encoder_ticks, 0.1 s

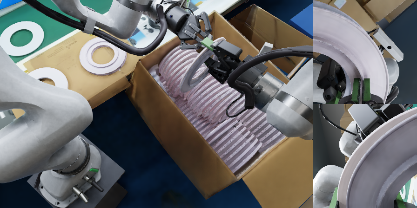R joints 10 7 17 -135 115 111 -55, 446 150 319, 8 100 0, 0 0 -100, 59. L joints -102 -48 107 -127 -46 112 -10, 498 147 290, -9 -100 0, 76 -7 64, 7. Camera 35 -7 863, 33 26 -91, 62 -78 0
2164,2132,2245,516,3359,3307,1427,59,893,1497,3269,608,1528,3319,1939,7

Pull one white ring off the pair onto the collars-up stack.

2162,2129,2244,514,3357,3309,1428,60,893,1497,3277,614,1534,3313,1934,0
